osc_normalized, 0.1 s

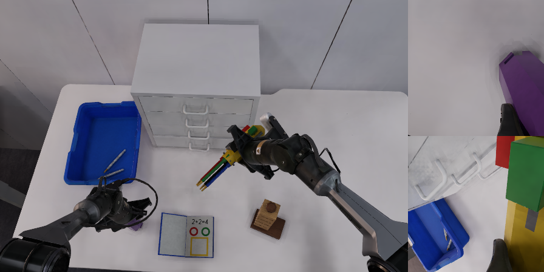R 340 -47 268, 37 45 -81, -54 -60 -58, 44. L 199 270 83, 0 0 -100, 48 -88 0, 44. Camera 1 7 1014, 46 4 -89, 2 -100 -4

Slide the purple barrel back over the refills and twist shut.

[-0.022, -0.017, -0.008, 0.038, 0.039, -0.001, 1.00, 0.031, -0.058, 0.094, 0.000, -0.103, -0.039, 1.00]
